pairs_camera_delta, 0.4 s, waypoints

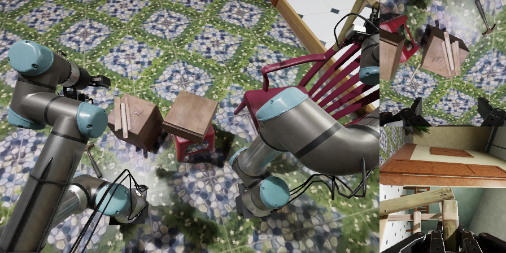R 678 -436 686, 33 -90 28, -6 -31 -95, 25. L -355 -153 726, -2 -1 100, -100 3 -2, 87. Camera 1247, 1 -47 -88

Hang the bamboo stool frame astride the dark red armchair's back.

R: position x=+58 y=+82 z=+83 rotation rx=-2.6 ry=+2.9 rz=+24.2 grip=-25
